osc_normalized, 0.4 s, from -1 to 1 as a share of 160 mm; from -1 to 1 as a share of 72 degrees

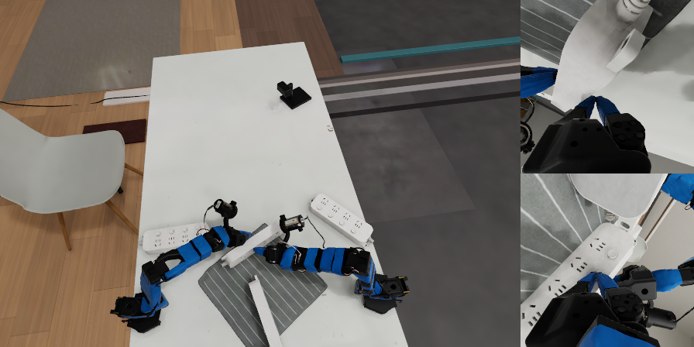R 132 11 70, 36 84 -41, -32 52 79, 2. L 192 41 56, 39 -56 -73, 50 79 -34, 3. Camera -162 -8 940, 54 -2 -84, -7 -100 -3

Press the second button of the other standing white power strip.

[-0.057, -0.262, 0.004, -0.055, 0.022, -0.002, 0.98, 0.097, 0.216, 0.020, 0.002, -0.008, 0.058, 0.96]
